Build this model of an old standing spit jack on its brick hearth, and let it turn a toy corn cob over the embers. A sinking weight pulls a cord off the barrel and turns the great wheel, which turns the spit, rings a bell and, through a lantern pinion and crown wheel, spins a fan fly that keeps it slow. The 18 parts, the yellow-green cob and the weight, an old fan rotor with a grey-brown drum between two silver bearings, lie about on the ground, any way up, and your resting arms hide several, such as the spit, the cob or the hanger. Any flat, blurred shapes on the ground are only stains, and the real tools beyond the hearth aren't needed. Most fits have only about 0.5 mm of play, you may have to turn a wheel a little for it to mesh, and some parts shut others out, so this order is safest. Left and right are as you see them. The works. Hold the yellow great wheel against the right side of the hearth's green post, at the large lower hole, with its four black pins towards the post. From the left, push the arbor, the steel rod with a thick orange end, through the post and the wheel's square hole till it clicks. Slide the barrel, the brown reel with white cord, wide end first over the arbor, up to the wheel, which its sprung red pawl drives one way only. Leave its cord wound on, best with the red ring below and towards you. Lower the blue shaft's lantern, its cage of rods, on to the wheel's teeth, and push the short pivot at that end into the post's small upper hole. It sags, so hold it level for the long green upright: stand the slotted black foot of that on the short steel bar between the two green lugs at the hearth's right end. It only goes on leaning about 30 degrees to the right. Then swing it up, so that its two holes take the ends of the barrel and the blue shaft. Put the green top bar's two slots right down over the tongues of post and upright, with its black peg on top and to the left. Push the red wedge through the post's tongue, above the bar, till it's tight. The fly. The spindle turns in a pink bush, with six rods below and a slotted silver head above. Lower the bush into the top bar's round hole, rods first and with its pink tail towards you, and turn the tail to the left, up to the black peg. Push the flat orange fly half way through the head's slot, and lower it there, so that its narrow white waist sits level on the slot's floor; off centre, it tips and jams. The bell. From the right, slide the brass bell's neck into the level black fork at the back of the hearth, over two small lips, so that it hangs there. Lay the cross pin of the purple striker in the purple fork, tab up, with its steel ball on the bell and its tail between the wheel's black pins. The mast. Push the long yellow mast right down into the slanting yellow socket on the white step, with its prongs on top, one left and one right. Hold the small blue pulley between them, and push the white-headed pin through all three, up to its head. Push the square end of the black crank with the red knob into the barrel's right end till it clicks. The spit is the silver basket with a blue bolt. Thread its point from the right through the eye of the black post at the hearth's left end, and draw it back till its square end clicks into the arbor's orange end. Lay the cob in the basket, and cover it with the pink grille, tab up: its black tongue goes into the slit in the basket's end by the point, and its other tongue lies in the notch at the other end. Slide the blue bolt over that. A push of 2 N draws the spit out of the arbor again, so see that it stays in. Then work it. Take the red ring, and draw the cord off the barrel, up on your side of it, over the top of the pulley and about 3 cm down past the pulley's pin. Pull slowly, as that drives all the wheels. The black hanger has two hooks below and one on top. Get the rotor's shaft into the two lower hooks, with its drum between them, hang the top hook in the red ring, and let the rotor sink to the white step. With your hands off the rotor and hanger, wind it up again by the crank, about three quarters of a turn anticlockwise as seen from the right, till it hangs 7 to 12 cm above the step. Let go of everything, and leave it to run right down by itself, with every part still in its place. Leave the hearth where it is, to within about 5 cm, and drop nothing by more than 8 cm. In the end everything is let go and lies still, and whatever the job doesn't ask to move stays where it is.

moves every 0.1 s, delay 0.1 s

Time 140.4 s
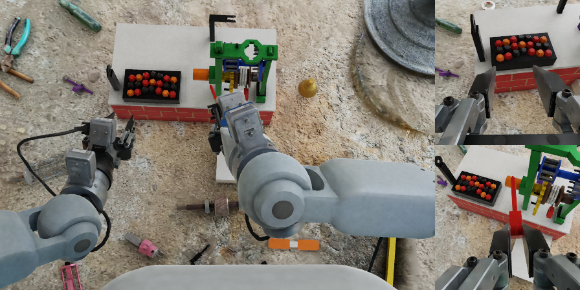C575 R502718320479578559596505527012e605664279 L457740329513560579599498485039e374654233

R498496511501519499490
R505492522504520496490e430362584
R509491528505522495490e427390554
R507489532506512496490
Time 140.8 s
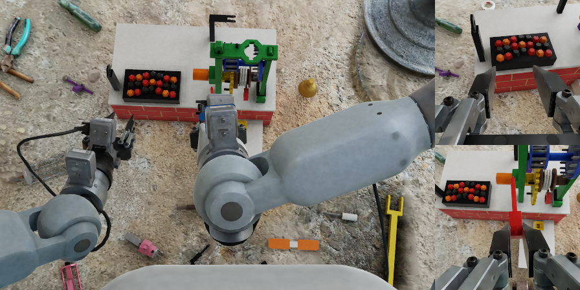C575 R500718323496579561600506500012e587635303 L457740329513560579599498485039e374654233

R502493524503504499490
R501498515
R499498512e495484502
R499498511e493481502
